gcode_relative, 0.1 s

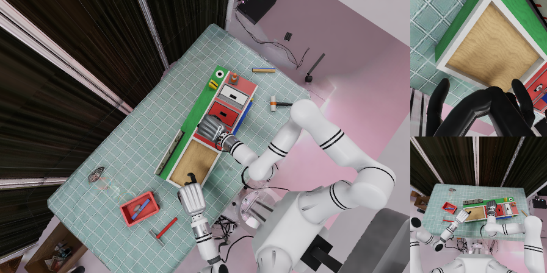R 448 -124 158, 0 0 -100, 98 18 0, 56, tips -26 85 130, -44 130 153, -31 77 82, -45 76 74, -65 69 67. L 366 107 166, 13 -35 -93, 73 -60 33, 83, tips 26 79 135, 43 149 147, 39 79 96, 49 70 65, 58 73 48. Camera 351 26 1123, 10 -11 -99, -77 -63 -1

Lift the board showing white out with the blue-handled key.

T1 G91 G1 X0.0 Y0.2 Z-2.8 A0.0 B0.0 C0.0 S61.0
T2 G91 G1 X0.0 Y0.0 Z0.0 A0.0 B0.0 C0.0 S88.9
